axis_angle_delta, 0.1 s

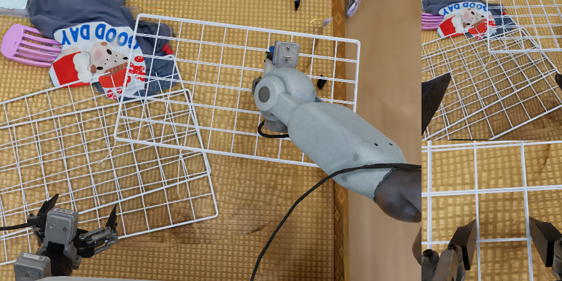R 600 -119 63, 44 -3 -90, -7 -100 0, 53. L 294 216 235, 80 -10 -59, -13 -99 0, 101. Camera 99 -9 1203, 31 2 -95, 6 -100 0

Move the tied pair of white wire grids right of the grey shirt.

right position: 2.1 -2.9 -0.9; rotation: -0.01 -0.04 -1.00 1.4; gripper: 1.1
